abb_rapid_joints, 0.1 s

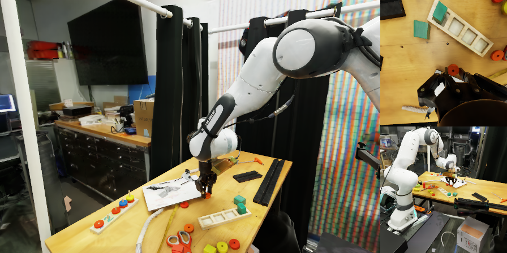R joints 0 34 -6 -114 7 148 -16, 611 -63 51, 2 1 -100, -9 100 0, 36. Camera 118 473 539, 72 -65 -24, -68 -73 -3
MoveAbsJ [-0.3,33.5,-5.8,-113.7,7.4,148.4,-16.5], vmax, fine, tool0;
g_MoveTo 36.4;

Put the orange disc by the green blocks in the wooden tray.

MoveAbsJ [-1.5,28.1,-4.0,-119.3,3.6,147.5,-27.0], vmax, fine, tool0;
g_MoveTo 0.5;
